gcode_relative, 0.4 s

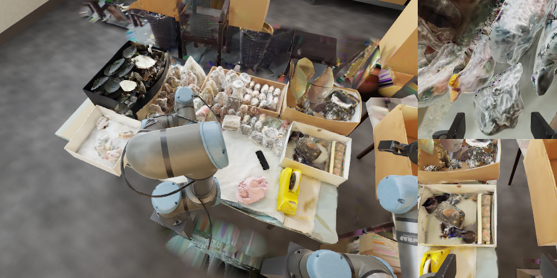R 376 -362 434, 48 0 -88, 3 -100 2, 87. L 405 465 92, 16 25 -96, 51 -85 -14, 70. Camera -156 59 1067, 47 20 -86, 40 -92 0

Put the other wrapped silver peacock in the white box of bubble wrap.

T2 G91 G1 X2.5 Y4.1 Z-15.4
